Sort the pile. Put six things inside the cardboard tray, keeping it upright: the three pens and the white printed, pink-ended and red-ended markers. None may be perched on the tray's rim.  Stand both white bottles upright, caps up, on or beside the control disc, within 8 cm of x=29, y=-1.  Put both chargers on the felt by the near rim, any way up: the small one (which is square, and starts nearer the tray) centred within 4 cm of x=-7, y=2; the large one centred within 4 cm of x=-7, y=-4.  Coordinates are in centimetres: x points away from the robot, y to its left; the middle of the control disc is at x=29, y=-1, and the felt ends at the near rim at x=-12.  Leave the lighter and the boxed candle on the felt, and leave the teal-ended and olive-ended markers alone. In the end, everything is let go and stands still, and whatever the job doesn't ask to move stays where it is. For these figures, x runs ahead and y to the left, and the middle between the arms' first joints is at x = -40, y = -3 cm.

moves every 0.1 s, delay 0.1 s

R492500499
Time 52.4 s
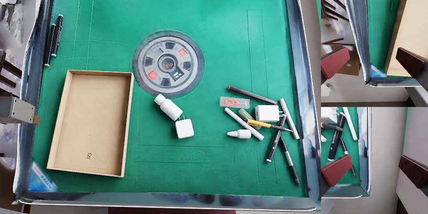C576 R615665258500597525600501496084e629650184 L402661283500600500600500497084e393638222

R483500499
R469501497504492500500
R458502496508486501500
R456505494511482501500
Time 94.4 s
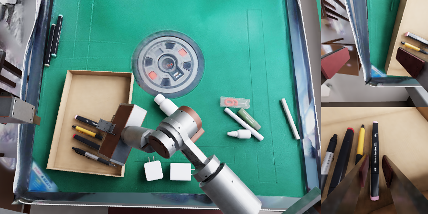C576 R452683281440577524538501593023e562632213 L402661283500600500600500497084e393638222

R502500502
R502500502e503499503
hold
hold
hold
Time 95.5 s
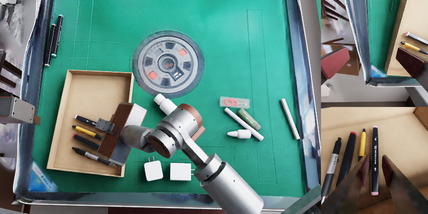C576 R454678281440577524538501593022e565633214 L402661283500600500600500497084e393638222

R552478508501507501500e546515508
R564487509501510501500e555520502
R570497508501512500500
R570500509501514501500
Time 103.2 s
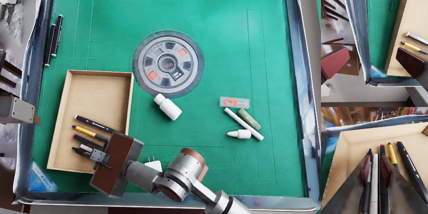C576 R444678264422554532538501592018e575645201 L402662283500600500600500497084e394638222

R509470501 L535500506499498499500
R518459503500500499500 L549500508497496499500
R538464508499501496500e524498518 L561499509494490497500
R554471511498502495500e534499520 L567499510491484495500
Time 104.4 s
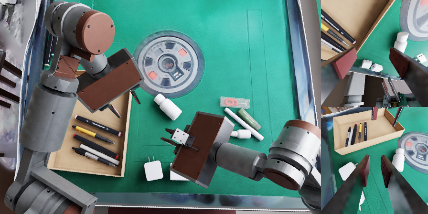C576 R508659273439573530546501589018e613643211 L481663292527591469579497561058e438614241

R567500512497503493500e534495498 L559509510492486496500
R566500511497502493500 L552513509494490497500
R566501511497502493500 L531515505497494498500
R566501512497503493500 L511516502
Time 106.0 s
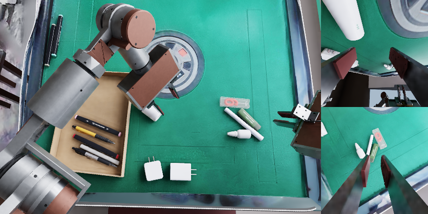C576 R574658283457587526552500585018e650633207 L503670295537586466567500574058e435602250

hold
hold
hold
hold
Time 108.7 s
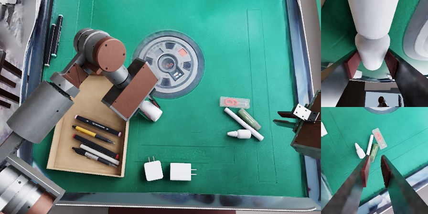C576 R574658283457587526552500585018e650633207 L490683292540586470560500580039e418616246

L500500500500501500462e496496504
L500499500500500500462
L500500500500500500462
hold
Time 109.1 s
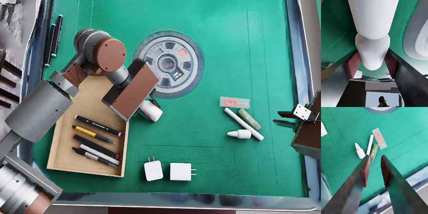C576 R574658283457587526552500585018e650633207 L490683292540586469560500580039e417615246

L500493500
L500486501
L501483507505502503490
L502482513510504506490
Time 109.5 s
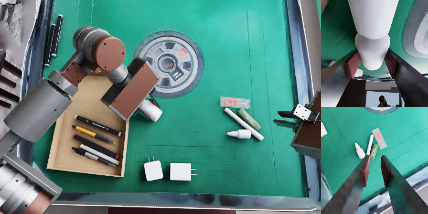C576 R575658283457587526552500585018e650633207 L490679293539587471561499579039e417614247

L502487516516507511490
L502493518522509515490e500491507
L503496517524511515490e501494505
L502497518524511515490
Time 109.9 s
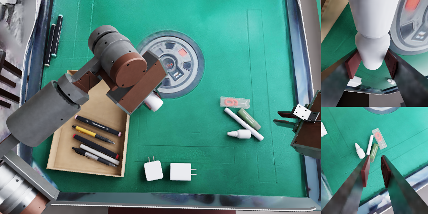C576 R575658283457587526552500585018e650633207 L492674301519598496572489569039e419612249

L502498518523510516490
L503500517523511516490
L503500517523511516490e517516487
L503500517524511515490e519522482
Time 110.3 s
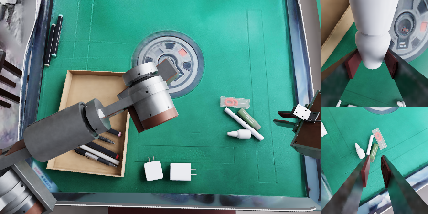C576 R575658283457587526552500585018e650633207 L491674310498595530584485552039e422613247

L505502514523510515490
L504501516523510516490
L504501517523511516490e518533468
L505502515523511515490e516535463
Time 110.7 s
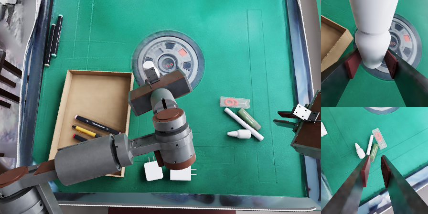C576 R575658283457587526552500585018e650633207 L493673318486576563594490533039e428623239

L505503514521510514490
L506502514520509513490
L505501513513506509490e508513482
L505503510506504505490e509507488
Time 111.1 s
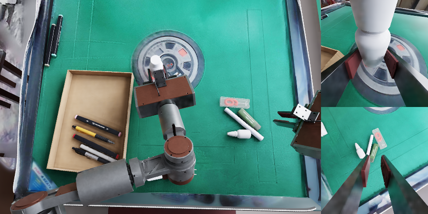C576 R575658283457587526552500585018e650633207 L494674324482553583598500521039e432631228

L504502505502502502490
L502502501
L501502500
hold
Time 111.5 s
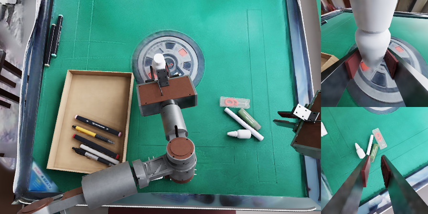C576 R575658283457587526552500585018e650633207 L495673326483550585598500520039e434633226

L501501500
L502501500
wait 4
L500504500
L500508499
L500511500e506509485
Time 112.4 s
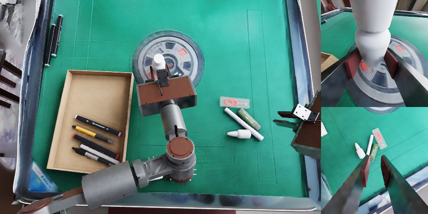C576 R575658283457587526552500585018e650633207 L495674326483551585598501519039e435633225

L500514500e509511481
L501512498
L500507499
L500503500500500500522
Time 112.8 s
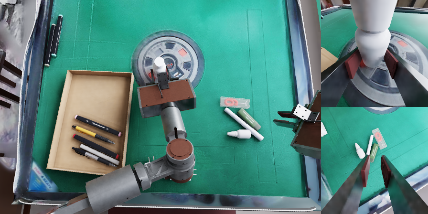C576 R575658283457587526552500585018e650633207 L495679326483551585598501519039e437636221

L500502500500500499522e505505490
L500501500500500499515e505505490
L501502499
hold
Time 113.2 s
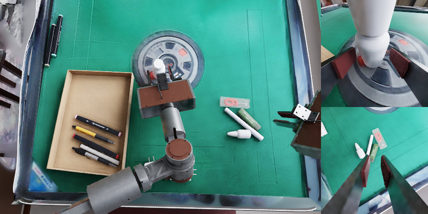C576 R575658283457587526552500585018e650633207 L495680326484551585598500519060e438637219

hold
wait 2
R496501494 L501496493
R492502487 L503492486
R490511485503504504500 L504480478
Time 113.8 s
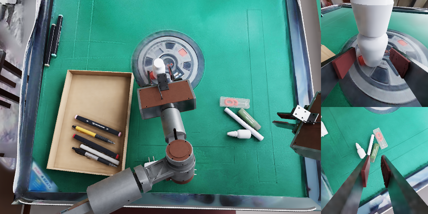C576 R573659280457586526553500585018e650635202 L496678323484551584598499519060e438638217

R489518484507507509500 L506467472
R492525486509511513500 L500464480e503508485
R496529492511514516500 L493464490498500500500e501505491
R498524495507509511512 L471472489492501499500
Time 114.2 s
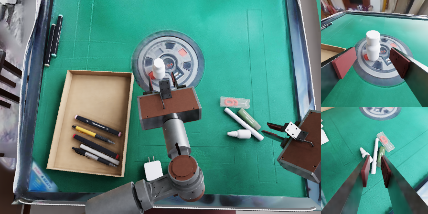C576 R568668276447572545565500576018e651641184 L496663315484551584598501518060e436641212

R501518496503505505512 L453478483487503498500
R500508499502502502500 L441490479482503498500
R500503499 L439495478479503497500
L437498477478503497500e463499514
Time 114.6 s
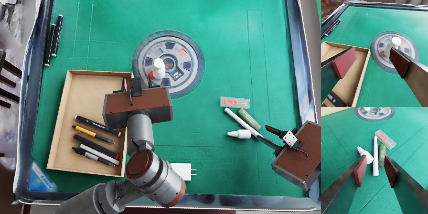C576 R569672275446568550568500573030e652644172 L477656308489569572599502513060e428644212

L437499478478503498500e459495520
L436500478478504498500
L437500478479504497500
L438501478479504498500
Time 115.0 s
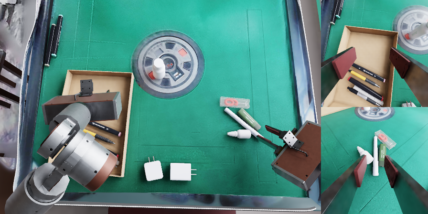C576 R569672275446568550568500573030e652644172 L446657297495591542600503506060e412642219

L437499477478504498500
L437499478478503498500
L436499478479503498500
L444499480484503498500
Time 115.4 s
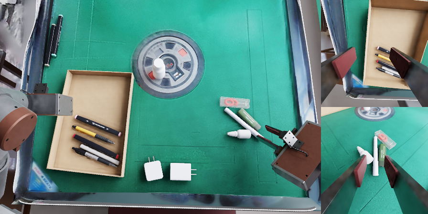C576 R569672275446568550568500573030e652644172 L419657288499599510600501498060e400638224

L449498483489501499500
L464499488494500499500
L477500493
L490500497e487499497
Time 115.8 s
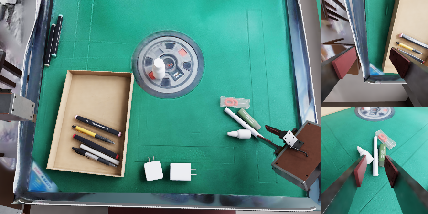C576 R569672275446568550568500573030e652644172 L403657283500600500600500498060e391635225

L497500499e492499499
hold
hold
hold
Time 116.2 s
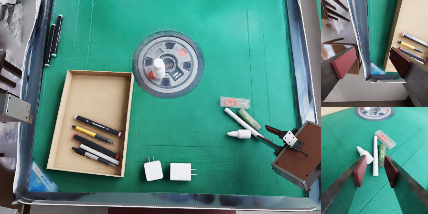C576 R569672275446568550568500573030e652644172 L402656283500600500600500497060e388635225

R499504500
R498507501
R498516502
R498523501
R499521500
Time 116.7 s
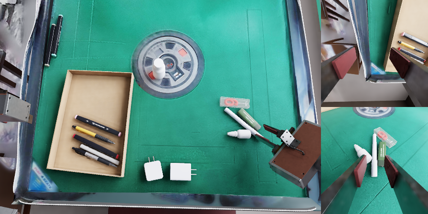C576 R568678276447568550568500573030e651644170 L402656283500600500600500497060e388635225

R500518500
R499512500
R499507499
R500503500500499500470
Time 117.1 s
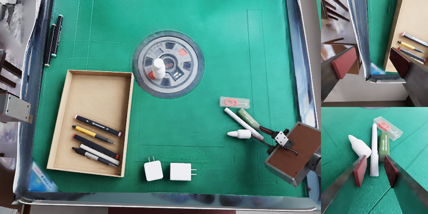C576 R568683276447568550568500573030e650645169 L402656283500600500600500497060e388635225

R500502500500499500470
R500501500500500500487
R500500499500500500487
R500500500500500500487
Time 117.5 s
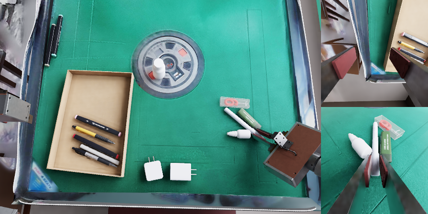C576 R568684276446568550568500574013e650645169 L402656283500600500600500497060e388635225

hold
R500493500
R500485500
R488474501
R476465503500499500490
R456470506500496500490
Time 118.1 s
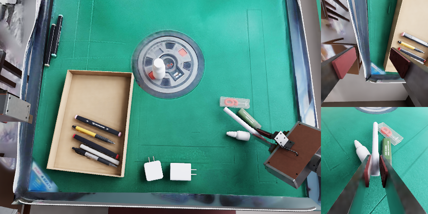C576 R563675276446569548567501574013e646646175 L402657283500600500600500497060e388635225

R442478508500495500490
R434486507501494501490
R434492507501493501490
R434496507500493500490
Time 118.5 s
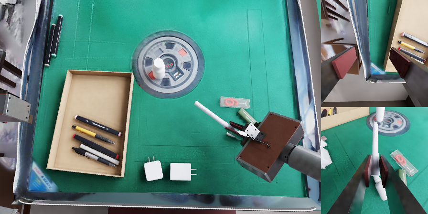C576 R538668280442568544561501579013e630649189 L402656283500600500600500497060e388635225

R435497507500494500490e448502526
R433498507500494500490e446500523
R433498506500493500490
R433498507501493500490
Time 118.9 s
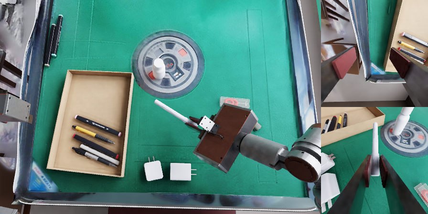C576 R514668283439569539554501584013e612649199 L402656283500600500600500497060e388635225

R433498507501493501490
R435499506500494501490
R434499506500494500490
R433503506500493500490
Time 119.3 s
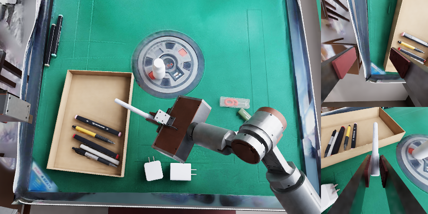C576 R482669287435569532545501589013e590643210 L402656283500600500600500497060e388635225

R436507506500494500490
R444515505500496501490
R454522504500497501490
R472522501
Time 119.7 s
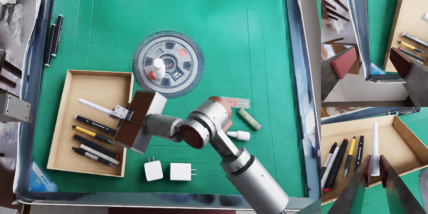C576 R459676290432568527538501592013e573636215 L402657283500600500600500497060e388635225

R489520499
R497514500e502499504
R499510500e505499506
R500504501501500500514
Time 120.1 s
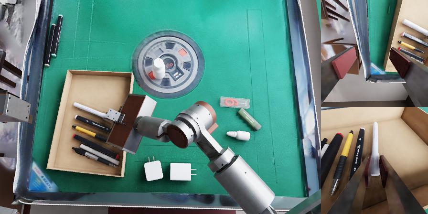C576 R455682289432568527538501593013e570634216 L402657283500600500600500497060e388635225

R500502500501500500508
hold
hold
hold
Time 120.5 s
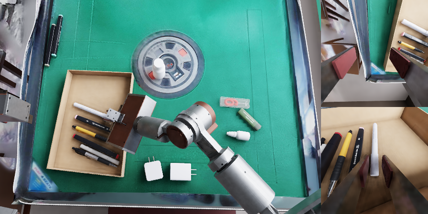C576 R455682290432568527538500593022e570634216 L402657283500600500600500497060e388635225

hold
R500493500
R500486501
R511475499499500497500
R522466498499499495500
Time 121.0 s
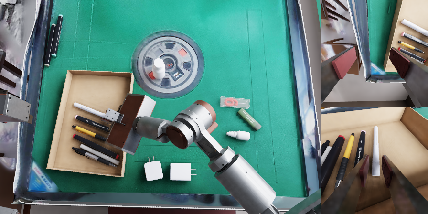C576 R456679289433569527538501593021e571633218 L402657283500600500600500497060e388635225

R541472497498497486500e521487527
R556481495496495477500e518477535
R563488496496494472509
R564492495496494471509
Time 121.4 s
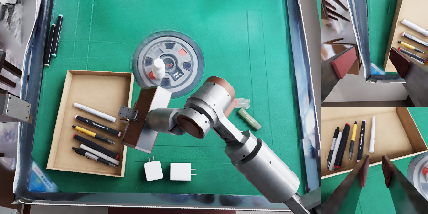C576 R478668286455587518531497595026e578625230 L402657283500600500600500497060e388635225

R564496494495494470512
R564498494495494470509
R564498494495493470508e489481510
R564498494495493470505e487486505
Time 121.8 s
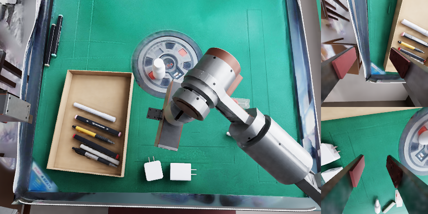C576 R507667283497600508519493598041e578615239 L402657283500600500600500497060e388635225

R563499493495495471500
R563500492495494470500
R563500493495494470500
R560500494495495472500e494506494
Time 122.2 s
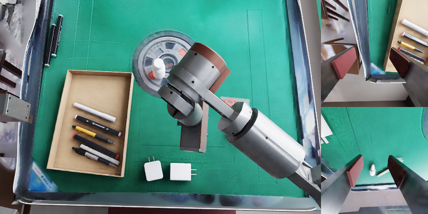C576 R531668279535594500508496600043e575611241 L402657283500600500600500497060e388635225

R553502495496496479500e503516490
R545506493498498487500
R531508496499499493500
R518509497
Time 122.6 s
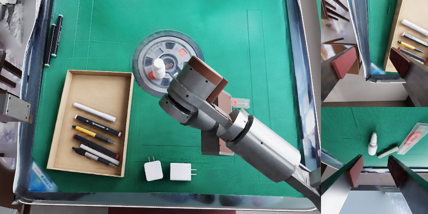C576 R551668277559581499503500600043e577614239 L402657283500600500600500497060e388635225

R508505499e502512492
R502501500e498509492
hold
hold
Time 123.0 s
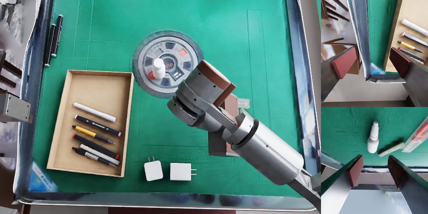C576 R555670276560580498503500600043e579618237 L402657283500600500600500497060e388635225

hold
R504504498500501500500
R508507497500502500500
R508515496500508500500
R507522496500513500500e492509489
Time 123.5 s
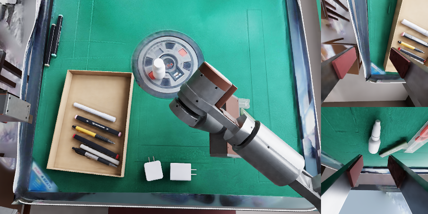C576 R557673275560580495508500600043e579620235 L402657283500600500600500497060e388635225

R503524497500508500500e490510488
R500524498
R500517500
R500510500
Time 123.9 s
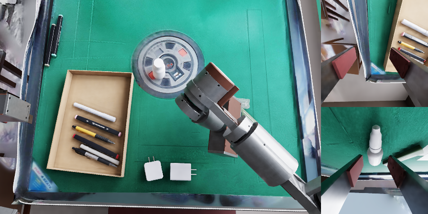C576 R558682275559580491515500599043e577623232 L402657283500600500600500497060e388635225

R499505500500501500460
R500502500500501500460
R500501500500500500475
R500500500500500500476
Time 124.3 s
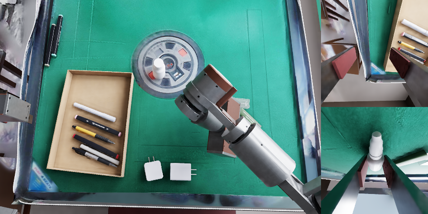C576 R558684274559580490516500599024e577623232 L402657283500600500600500497060e388635225

R500500500500500500476
hold
R500493500
R499486500
R491481510501500503490
R484478520501501507490
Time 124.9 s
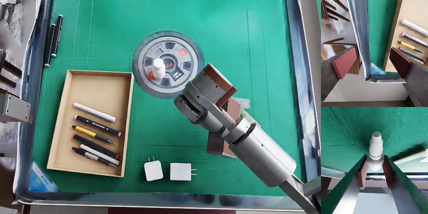C576 R557679276558581491516500599024e577621233 L402657283500600500600500497060e388635225

R478483528504502517490
R473490532506502525490
R475495532506503528490
R475496531506503529490e519511495
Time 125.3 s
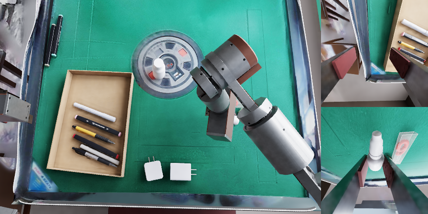C576 R546674289529596497519497598024e581619236 L402657283500600500600500497060e388635225

R474497531507503529490e516514491
R475499531507504529490
R475500531506503530490
R475501530506503529490
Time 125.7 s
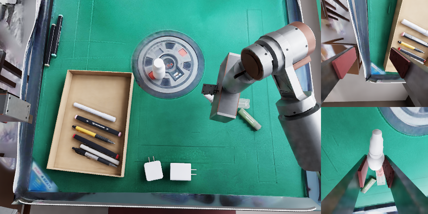C576 R534673303485599508525496597024e588624233 L402657283500600500600500497060e388635225

R474501531506503529490
R474501531506503529490
R475501530506503529490
R475501530506503529490
